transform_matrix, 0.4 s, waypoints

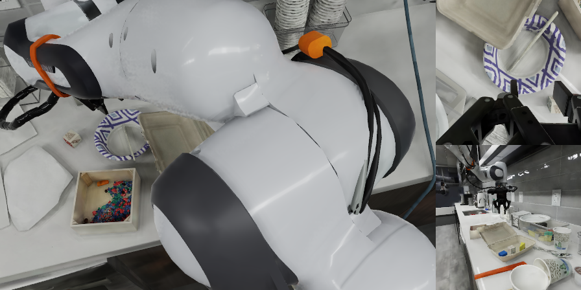R 624 130 164, -1 2 -100, -47 88 2, 46. Camera 86 132 802, 45 -22 -86, -45 -89 0
matrix: -0.885 -0.465 -0.007 0.624 -0.465 0.885 0.023 0.130 -0.005 0.024 -1.000 0.164; gripper: 0.046

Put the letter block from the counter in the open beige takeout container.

matrix: -0.879 -0.477 -0.005 0.680 -0.477 0.879 -0.004 0.247 0.006 -0.001 -1.000 0.121
